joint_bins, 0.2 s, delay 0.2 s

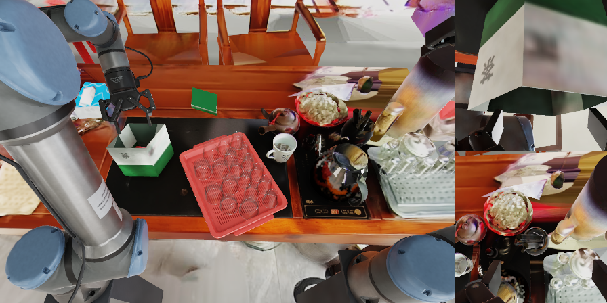R joints -73 -55 -111 -76 82 15, 380 -444 422, 48 1 -88, -1 -100 -1, 87. L joints -79 -105 -99 -116 83 -7, 357 280 177, -71 -27 -65, 35 -94 0, 83. Camera -113 -4 753, 57 2 -82, 3 -100 -1

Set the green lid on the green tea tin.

128 128 128 128 128 128 254 127 136 127 128 128 127 244
